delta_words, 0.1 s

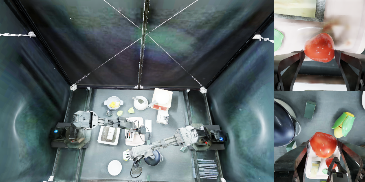R 26 1145 87, 3 100 -1, -100 2 -6, 48. L -26 1226 247, -6 100 -3, -2 -3 -100, 49. Camera 1259, 3 89 45, 100 -3 0

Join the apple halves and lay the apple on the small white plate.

R right 0 tipaway 0 close 7 L right 6 up 10 away 1 tipright 2 close 7
